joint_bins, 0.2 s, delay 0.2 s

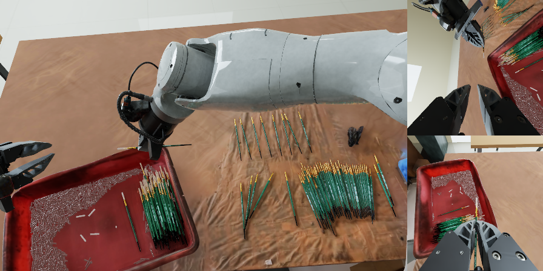R joints -144 83 142 -88 105 28 28, 409 144 209, 3 50 -86, 100 -7 -1, 4. L joints 148 -23 -164 -119 -20 -15 -59, 378 320 284, 63 -54 -56, -64 5 -77, 13. Camera 97 47 751, 51 -7 -86, -14 -99 0

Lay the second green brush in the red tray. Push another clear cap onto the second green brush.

128 128 128 128 128 128 128 0 128 128 129 127 129 129 128 42
